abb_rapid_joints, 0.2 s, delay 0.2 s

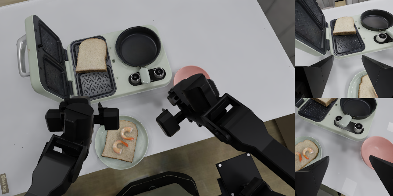R joints 28 78 63 -39 2 2, 319 -127 141, 53 25 -81, 43 -90 0, 84. L joints -32 83 54 -14 -19 -11, 367 129 144, 75 -9 -65, -19 -98 -8, 61. Camera 148 -2 766, 31 -7 -95, -23 -97 -1
T_ROB_R: MoveAbsJ [27.9,77.9,63.1,-38.8,1.7,2.0], vmax, fine, tool0;
T_ROB_R: g_MoveTo 84.3;
T_ROB_L: MoveAbsJ [-32.0,83.0,53.6,-14.1,-18.9,-10.8], vmax, fine, tool0;
T_ROB_L: g_MoveTo 60.6;

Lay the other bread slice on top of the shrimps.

T_ROB_R: MoveAbsJ [12.5,79.9,72.0,-45.0,0.5,0.2], vmax, fine, tool0;
T_ROB_R: g_MoveTo 86.0;
T_ROB_L: MoveAbsJ [-29.1,107.4,77.5,-12.9,-20.6,-20.0], vmax, fine, tool0;
T_ROB_L: g_MoveTo 61.3;
